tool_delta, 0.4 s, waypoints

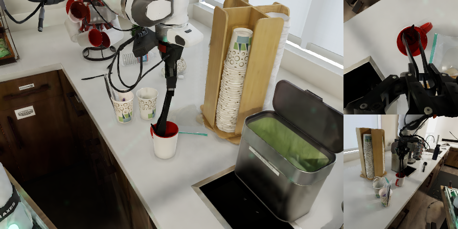R 3 482 760, 0 100 0, -3 0 100, 24. Camera 749, 1 61 80, 100 -1 0

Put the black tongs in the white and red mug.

R494503563500498500476
